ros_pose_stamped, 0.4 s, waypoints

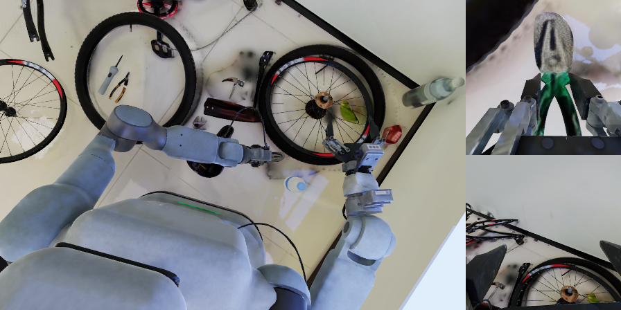R 417 -328 522, 93 25 -28, 26 -97 0, 101. L 297 -209 15, 14 -53 -84, -97 -25 0, 31. Camera 209 -73 1204, 5 1 -100, 27 -96 1
right_pose: {position: {x: 0.4169, y: -0.3280, z: 0.5221}, orientation: {x: -0.794, y: -0.103, z: -0.593, w: 0.078}}
right_gripper: {position: 0.1014}
left_pose: {position: {x: 0.2974, y: -0.2094, z: 0.0150}, orientation: {x: 0.757, y: -0.588, z: 0.226, w: 0.176}}
left_gripper: {position: 0.0314}

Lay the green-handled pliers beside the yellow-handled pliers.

left_pose: {position: {x: 0.2848, y: -0.1955, z: 0.0559}, orientation: {x: 0.766, y: -0.573, z: 0.232, w: 0.177}}
left_gripper: {position: 0.0000}
